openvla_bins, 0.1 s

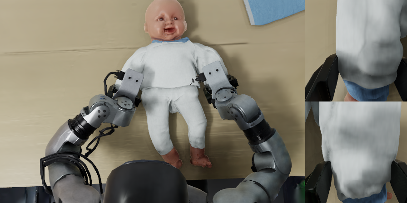R 193 -57 848, 5 -40 92, 91 -37 -21, 60. L -83 -30 849, -3 -35 94, 91 37 17, 57. Camera 861, -1 -12 -99

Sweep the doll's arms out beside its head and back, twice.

120 137 127 127 129 132 60 121 133 127 127 127 130 51
